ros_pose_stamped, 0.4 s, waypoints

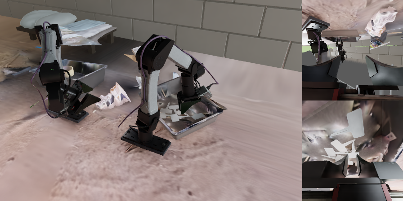R 249 -301 70, 6 -13 -99, -81 -59 2, 28. L 2 35 197, 65 -34 -68, 51 86 6, 87. Camera -699 -635 790, 73 39 -56, 47 -88 -1
right_pose: {position: {x: 0.2491, y: -0.3012, z: 0.0704}, orientation: {x: 0.890, y: -0.451, z: 0.058, w: 0.043}}
right_gripper: {position: 0.0282}
left_pose: {position: {x: 0.0016, y: 0.0353, z: 0.1968}, orientation: {x: 0.254, y: 0.880, z: -0.078, w: 0.393}}
left_gripper: {position: 0.0870}

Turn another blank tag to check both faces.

right_pose: {position: {x: 0.2468, y: -0.3029, z: 0.0522}, orientation: {x: 0.885, y: -0.462, z: 0.049, w: 0.040}}
right_gripper: {position: 0.0294}
